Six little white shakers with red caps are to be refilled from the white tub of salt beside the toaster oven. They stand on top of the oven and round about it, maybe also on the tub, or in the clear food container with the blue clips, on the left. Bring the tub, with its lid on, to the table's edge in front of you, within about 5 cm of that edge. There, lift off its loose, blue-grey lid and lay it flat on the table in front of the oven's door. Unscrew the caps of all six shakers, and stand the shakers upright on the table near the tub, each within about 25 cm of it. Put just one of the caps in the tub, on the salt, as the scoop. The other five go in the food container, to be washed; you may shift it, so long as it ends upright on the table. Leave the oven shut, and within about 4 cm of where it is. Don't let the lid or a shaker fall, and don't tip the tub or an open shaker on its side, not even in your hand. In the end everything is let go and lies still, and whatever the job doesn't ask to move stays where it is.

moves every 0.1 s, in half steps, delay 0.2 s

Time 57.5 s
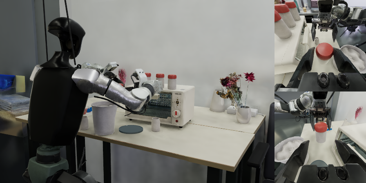C510 R487558569426520564565503576065e499553500 L480554574572542445440498420042e408543579

L501494502
hold
hold
hold
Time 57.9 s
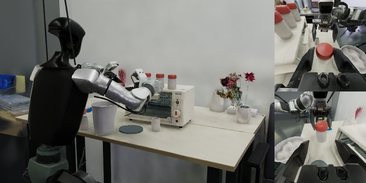C510 R487558569426520564565503576065e499553500 L480553574572542445440499420042e408543580

hold
R494502506
R485504513
R468510527
R453516538
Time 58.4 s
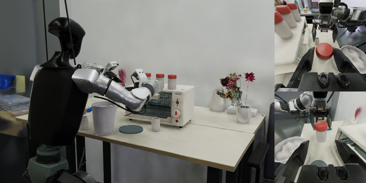C510 R486558569426520564566502575065e499553501 L480553574572541445440498420042e408543580

R448516543
R450516543
R465512530
R477508520
